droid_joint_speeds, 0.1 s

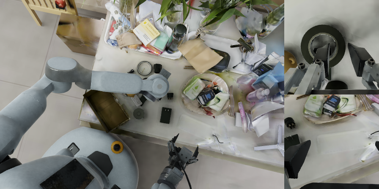R joints -92 78 31 117 5 -30 -7, 412 -216 140, 79 12 -59, 16 -99 2, 98. L joints 15 -75 44 -68 -130 31 -75, 462 43 21, -1 1 -100, 15 -99 -1, 32. Camera 324 -27 1220, 9 9 -99, 69 -73 -1

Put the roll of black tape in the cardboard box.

[0.00, 0.00, 0.00, 0.00, 0.00, 0.00, 0.00, 0.00, 0.01, 0.03, 0.01, -0.03, 0.01, -0.07, 0.06, 1.00]
